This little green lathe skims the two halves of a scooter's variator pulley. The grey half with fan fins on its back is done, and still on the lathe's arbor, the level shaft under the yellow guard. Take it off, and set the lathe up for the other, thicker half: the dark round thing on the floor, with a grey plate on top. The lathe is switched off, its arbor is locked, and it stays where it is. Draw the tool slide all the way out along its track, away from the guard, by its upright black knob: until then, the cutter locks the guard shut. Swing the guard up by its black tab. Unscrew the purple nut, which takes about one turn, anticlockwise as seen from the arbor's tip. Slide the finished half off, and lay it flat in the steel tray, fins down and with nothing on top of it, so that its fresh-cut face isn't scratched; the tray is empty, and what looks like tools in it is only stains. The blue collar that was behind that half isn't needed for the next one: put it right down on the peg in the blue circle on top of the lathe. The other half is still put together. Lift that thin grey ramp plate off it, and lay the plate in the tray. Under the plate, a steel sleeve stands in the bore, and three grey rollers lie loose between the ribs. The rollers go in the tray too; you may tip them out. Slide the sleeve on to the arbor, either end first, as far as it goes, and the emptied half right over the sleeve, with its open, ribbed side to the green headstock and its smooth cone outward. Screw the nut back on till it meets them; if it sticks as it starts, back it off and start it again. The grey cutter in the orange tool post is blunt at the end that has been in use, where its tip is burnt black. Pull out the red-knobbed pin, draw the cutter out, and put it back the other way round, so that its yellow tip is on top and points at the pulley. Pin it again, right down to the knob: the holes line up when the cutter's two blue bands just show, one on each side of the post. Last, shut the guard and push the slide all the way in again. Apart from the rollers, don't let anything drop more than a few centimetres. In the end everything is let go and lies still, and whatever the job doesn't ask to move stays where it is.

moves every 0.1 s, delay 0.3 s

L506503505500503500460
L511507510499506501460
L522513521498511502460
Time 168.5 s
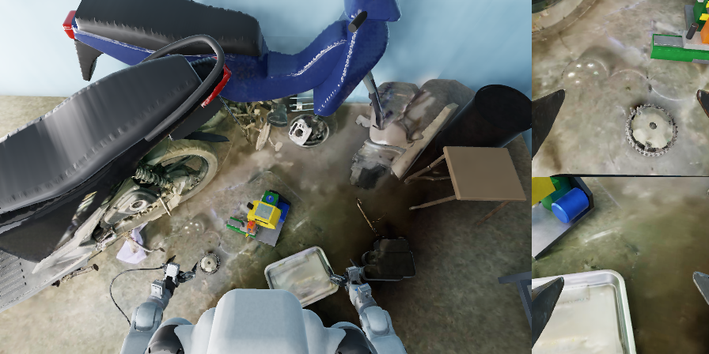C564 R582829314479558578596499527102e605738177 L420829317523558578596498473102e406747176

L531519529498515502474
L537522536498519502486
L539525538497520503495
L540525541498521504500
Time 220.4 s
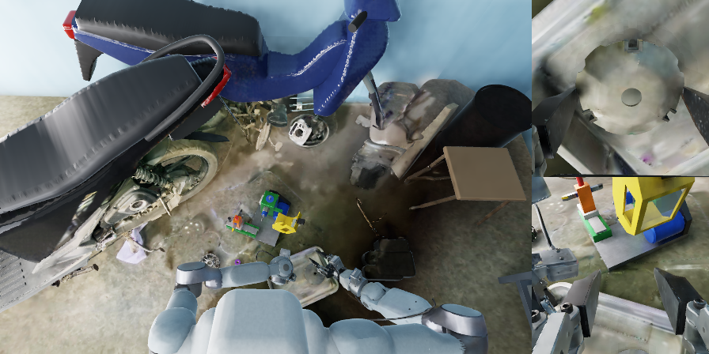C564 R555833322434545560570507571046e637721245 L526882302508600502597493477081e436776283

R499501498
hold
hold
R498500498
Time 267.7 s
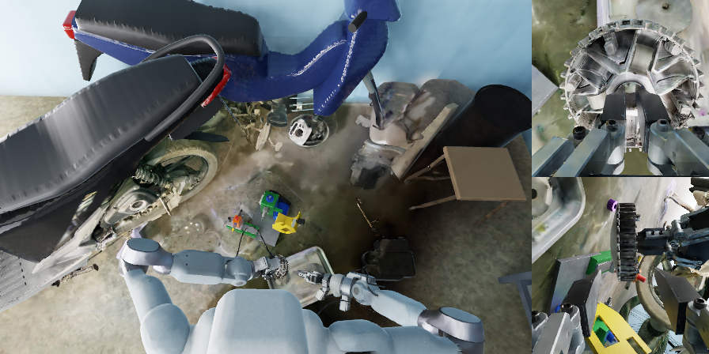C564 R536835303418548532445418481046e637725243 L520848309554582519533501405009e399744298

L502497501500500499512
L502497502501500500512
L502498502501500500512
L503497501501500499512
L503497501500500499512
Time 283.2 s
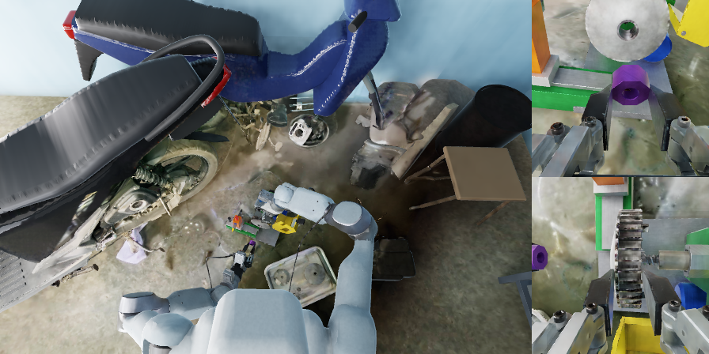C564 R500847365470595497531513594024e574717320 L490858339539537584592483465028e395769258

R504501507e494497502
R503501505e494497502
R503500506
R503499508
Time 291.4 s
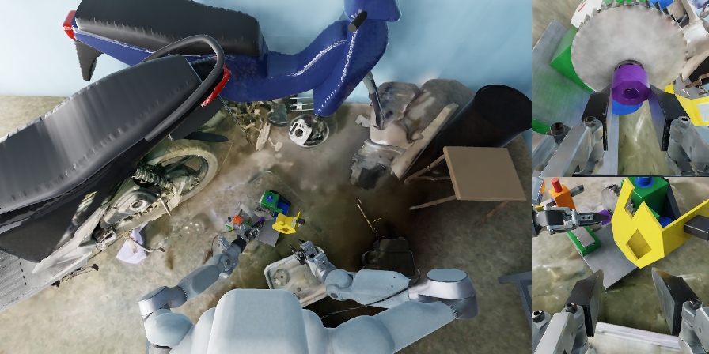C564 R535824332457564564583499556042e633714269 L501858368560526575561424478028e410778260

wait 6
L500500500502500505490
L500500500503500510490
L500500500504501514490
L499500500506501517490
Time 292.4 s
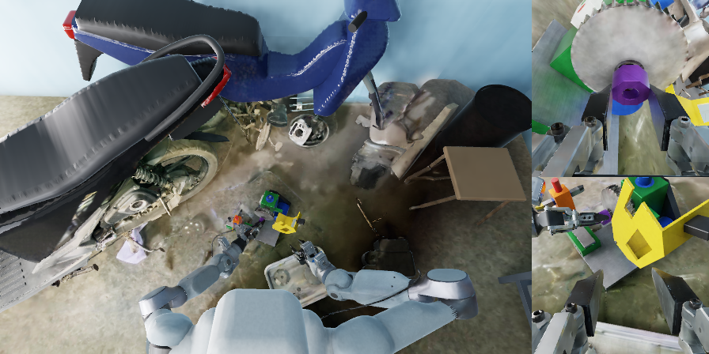C564 R535824332457564564583499556042e633714269 L502858368560526576562425478028e410778260

L499500500507500518490
L499500499506500517490
L499500499506500517490
L499500500506501518490
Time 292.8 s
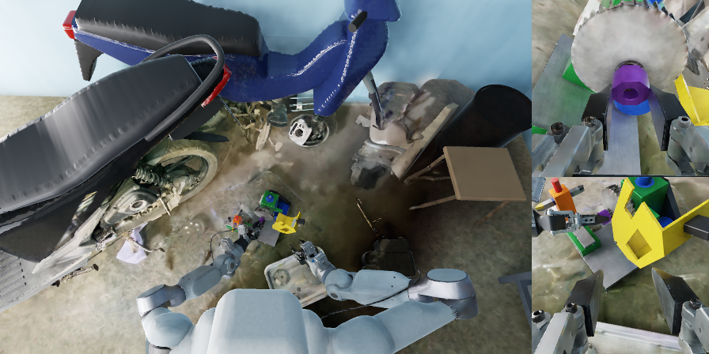C564 R535824332457564564583499556042e633714269 L501858368553532578576442472028e408776262

L500500501506500518490
L500500503506500518490
L500500502506500518490
L500500502507500518490e508503504
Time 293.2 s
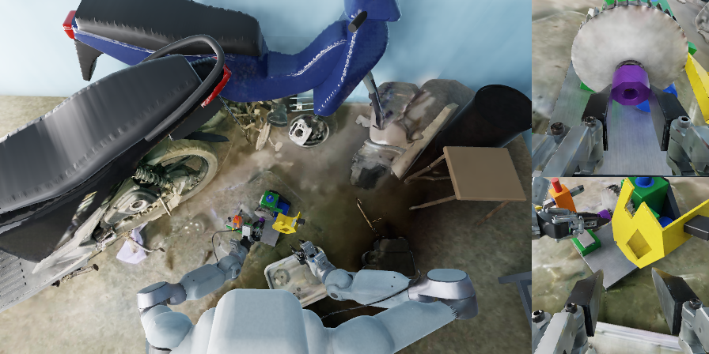C564 R535824332457564564583499556042e633714269 L501858368544537582589467467028e408775265

L500500501507500518490e509504502
L499500500506500518490
L499500499506500518490
L499500499506500518490
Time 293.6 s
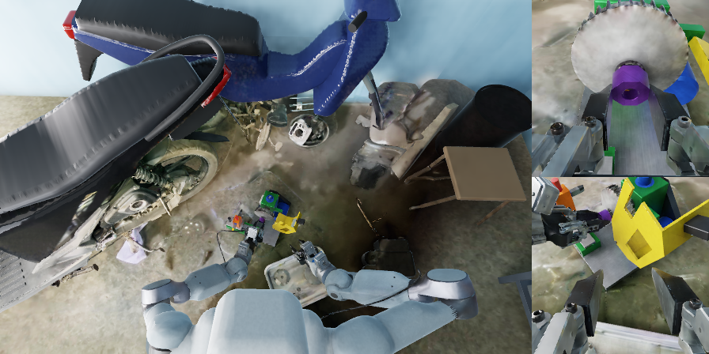C564 R535824332457564564583499556042e633714269 L501859368534539586594496465028e411776267

L500501502506500518490
L500501504507500518490
L500501504507500518490
L500500503506501519490
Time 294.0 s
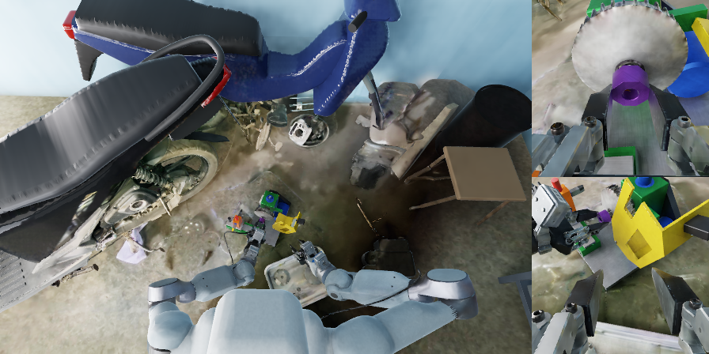C564 R535824332457564564583499556042e633714269 L501858368523538589591524466028e415777269

L499500502506501519490
L499500501507500518490
L498500500507500518490
L498501500507500519490
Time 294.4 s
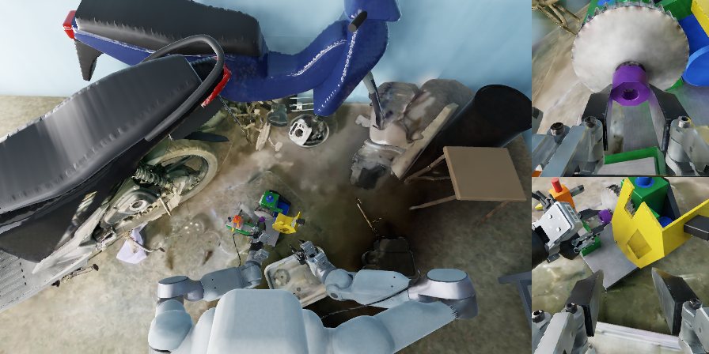C564 R535824332457564564583499556042e633714269 L500858369514534593581550470028e422779272

L499501502507500519490
L500501504507500519490
L499500503507500519490
L499500502506500519490
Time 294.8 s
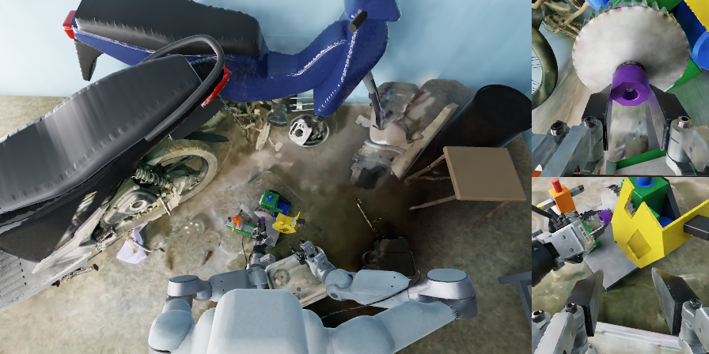C564 R535824332457564564583499556042e633714269 L500858369506526596565573477028e430780273

L498500500505500516490
L498500499505500513490e513504493
L498501499503500507490e507504493
L498501500
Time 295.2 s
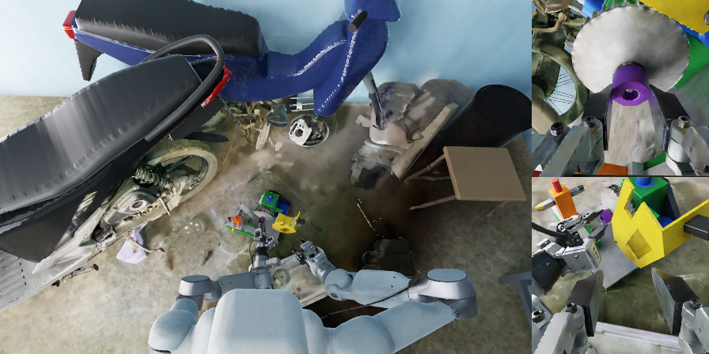C564 R535824332457564564583499556042e633714269 L500858369500517598543589485028e438782273

L499501501
L500501502
L500500500
hold
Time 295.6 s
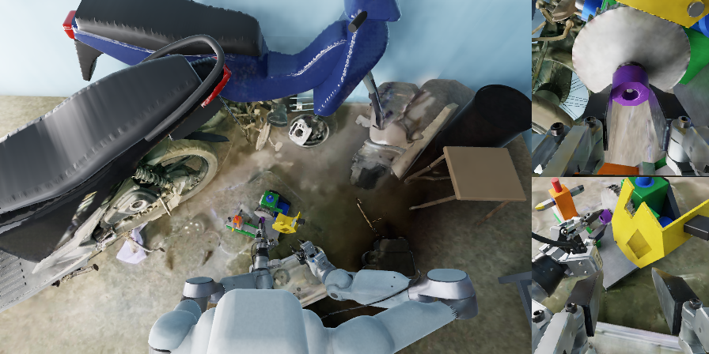C564 R535824332457564564583499556042e633714269 L500858369499514599536593488028e442783272

hold
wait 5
L500500500500500500529
L500500500500500500529
L499500500501500500521
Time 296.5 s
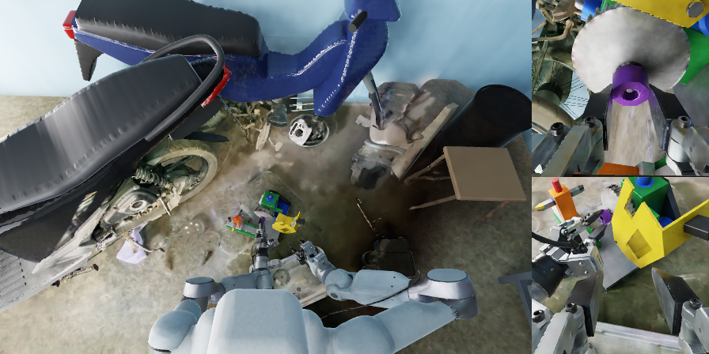C564 R535824332457564564583499556042e633714269 L500858369498514599536593488028e442783272

L499500500501500500505
hold
hold
hold
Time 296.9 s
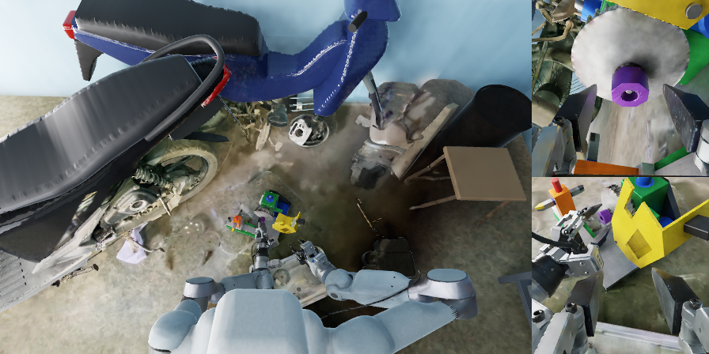C564 R535824332457564564583499556042e633714269 L500858369499513599536593488055e442783272

L500500500498500495500
L500500500496500491500
L500500500493501482500
L501498501491502475500
L501496502490501469500
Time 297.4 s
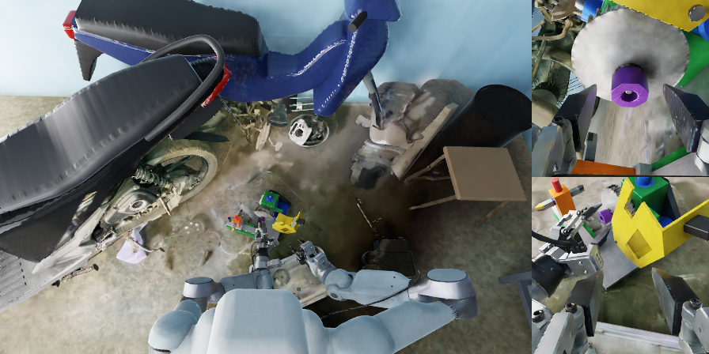C564 R535824332457564564583499556042e633714269 L500858369499515599540591487055e440783272

L503495503488501465500
L503495502487501464500
L500495501487500464500
L501496499487500464500e473496482
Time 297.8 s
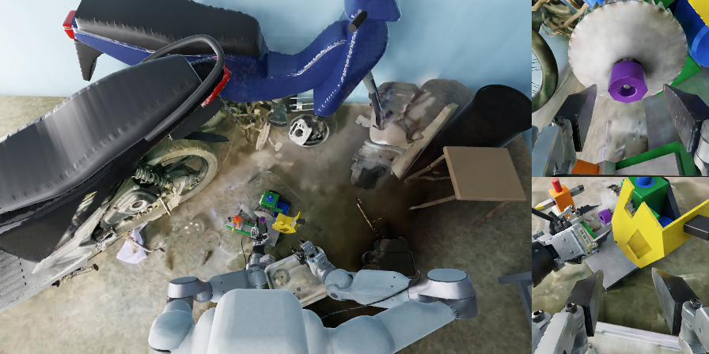C564 R535824332457564564583499556042e633714269 L500859369510528595570566473055e428781271

L500496500488500465500e478497481
L497498500487499465500
L496498501487499465500
L496498502489499469500
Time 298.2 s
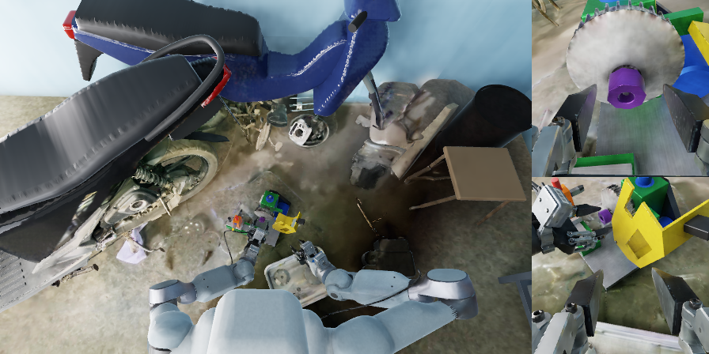C564 R535824332457564564583499556042e633714269 L502858369529537588592514464055e415778267

L495500502490499473500
L495502502493499482500
L493502502496499489500
L497501500498500494462
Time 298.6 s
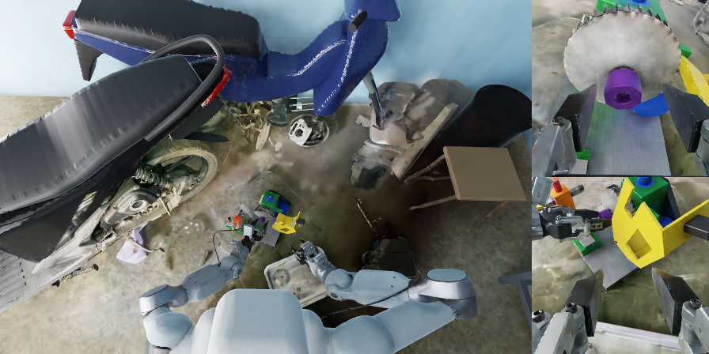C564 R535824332457564564583499556042e633714269 L503857369547534581586461466055e410777262

L498501500499500499462
L500501500499500500473
L500501500500500500488
L500501500500500500488
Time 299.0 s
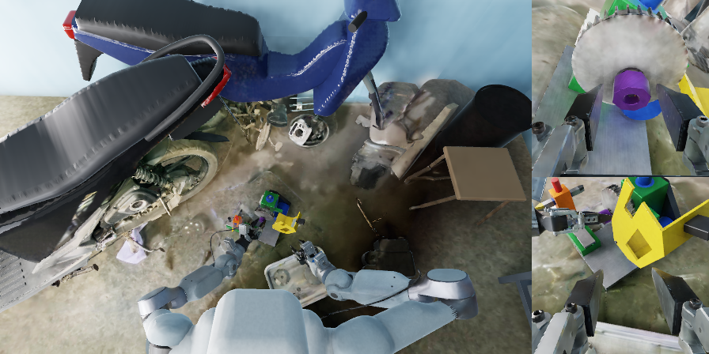C564 R535824332457564564583499556042e633714269 L501858369552531580579447469037e410778260

L500501500500500500488
L500501500501500505490
L500501500503500510490
L500500500506500518490
L500501500509500524490
L500501500510500527490
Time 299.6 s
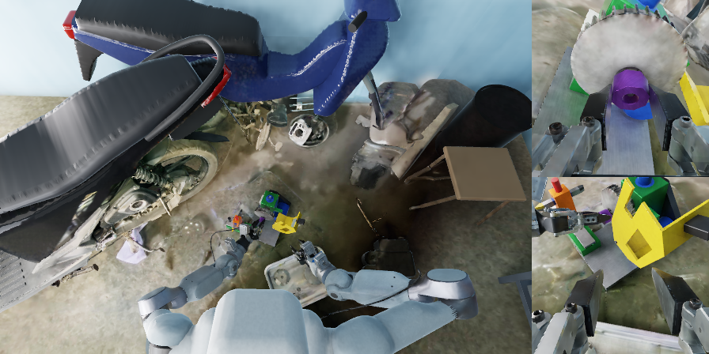C564 R535824332457564564583499556042e633714269 L501858369550532580582452469029e410778260

L500501500510500528490
L500501500509500528490e512504506
L500501501509500528490e515505505
L499501501510499527490
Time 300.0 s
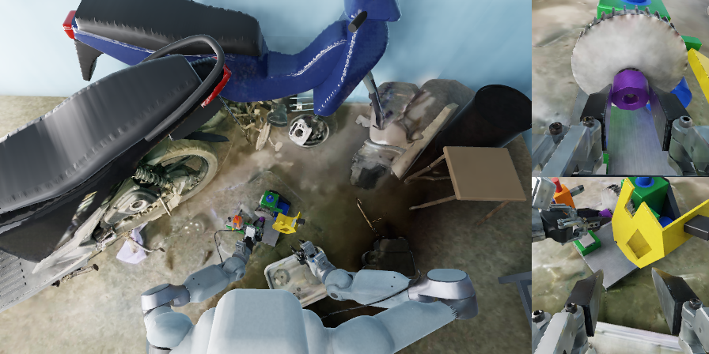C564 R535824332457564564583499556042e633714269 L501858369537536586593489464029e412778264

L499501501510500528490
L499501501510500528490
L499501501510500528490
L499502501510500529490
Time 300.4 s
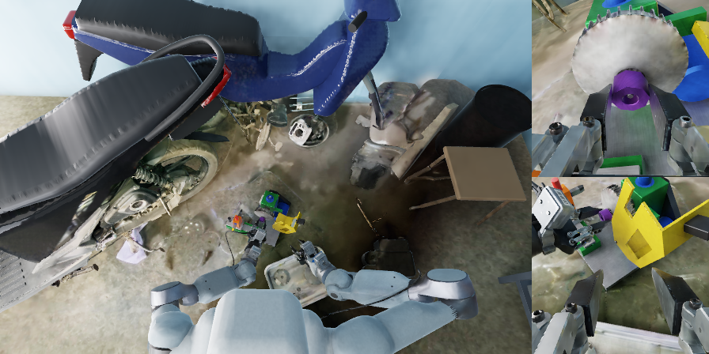C564 R535824332457564564583499556042e633714269 L501858369522535591588533467029e418780266

L499501502511500529490
L498501502511500528490
L498501501510500527490
L498501501507500521490
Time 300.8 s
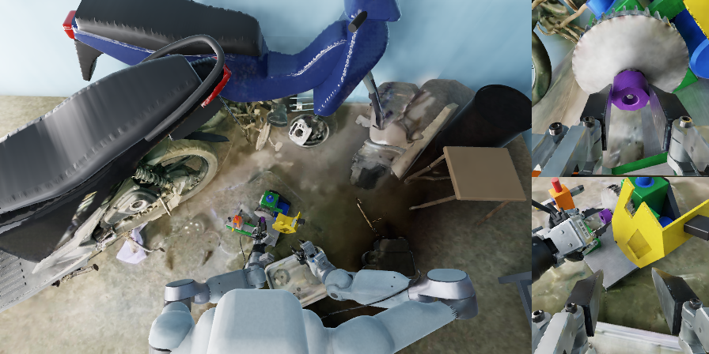C564 R535824332457564564583499556042e633714269 L501858369509526596566571475029e429782269

L498501501505500515490
L498501501503500508527
L498501501501500502527
L498500501500500500520
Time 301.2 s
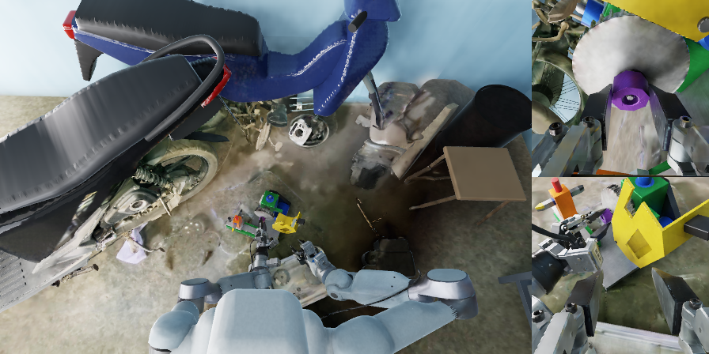C564 R535824332457564564583499556042e633714269 L501858370502515599539591485029e439783270

L499500500500500500506
hold
hold
hold
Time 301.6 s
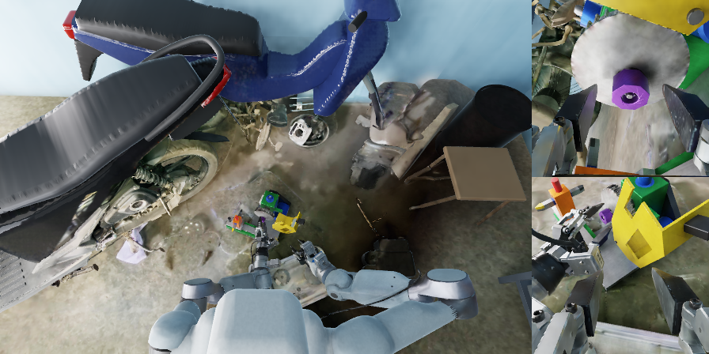C564 R535824332457564564583499556042e633714269 L501858370501514599535593487054e441783270

L499500501498500496500
L499500501497500491500
L500499501494500482500
L501499501491500475500
L501497501488500469500
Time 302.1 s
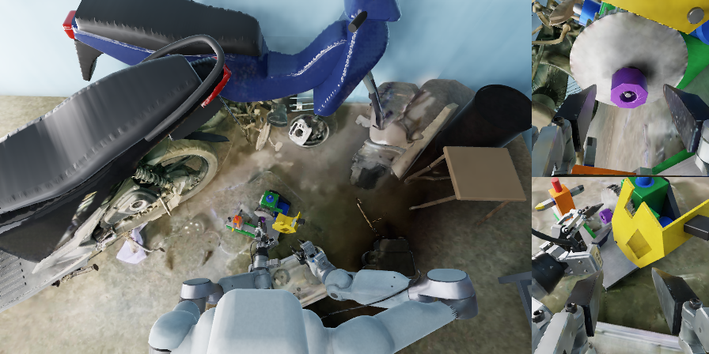C564 R535824332457564564583499556042e633714269 L501858370502515599539591485055e439783270

L502497500487500465500
L502495500487500464500e468496485
L502497499487500464500e471496483
L500497500487499464500
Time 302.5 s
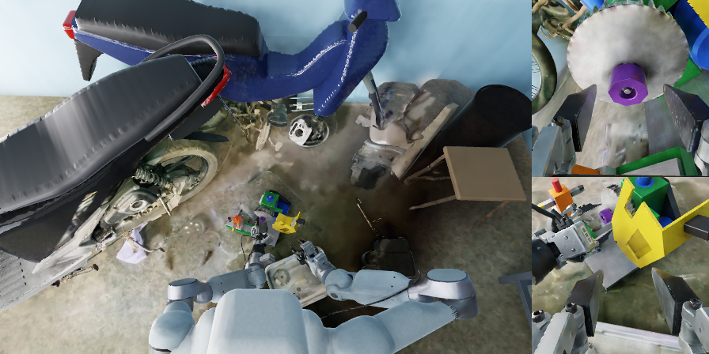C564 R535824332457564564583499556042e633714269 L501859370510528595570566473055e428781269

L499496501487499465500
L499496501488499464500
L498497501488499465500
L496500501488500470500
